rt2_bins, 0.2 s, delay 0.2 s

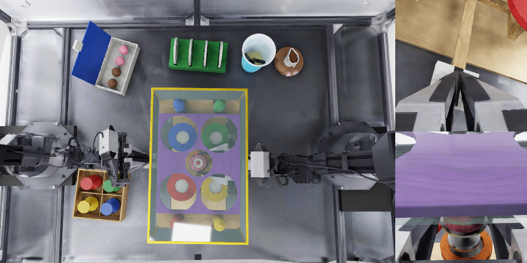R -21 -14 157, 1 100 -5, 100 -2 -1, 41. L -15 144 67, -4 -86 -52, -92 -17 36, 0. Camera -2 -7 865, 9 1 -100, 0 -100 -1

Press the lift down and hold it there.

0 128 128 128 128 128 128 124 128 128 128 128 128 128 255
